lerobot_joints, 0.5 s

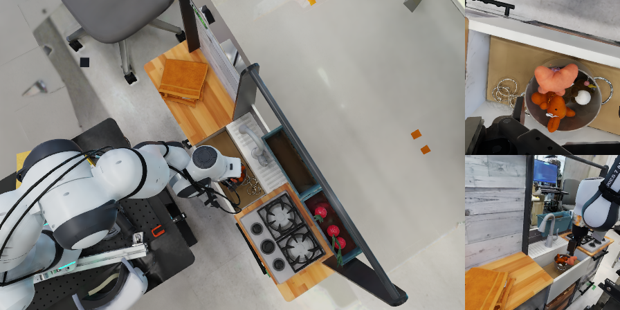R joints 9 51 -12 -116 -4 169 -10, 569 -65 65, 4 -17 -98, -26 95 -18, 88. Camera 563 -121 1308, 7 9 -99, 87 -49 1
{"j1.pos": 8.8, "j2.pos": 50.9, "j3.pos": -12.2, "j4.pos": -115.6, "j5.pos": -3.8, "j6.pos": 168.8, "j7.pos": -10.4, "grip.pos": 100}

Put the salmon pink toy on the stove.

{"j1.pos": 9.6, "j2.pos": 51.3, "j3.pos": -13.2, "j4.pos": -114.8, "j5.pos": -4.0, "j6.pos": 169.2, "j7.pos": -10.1, "grip.pos": 100}
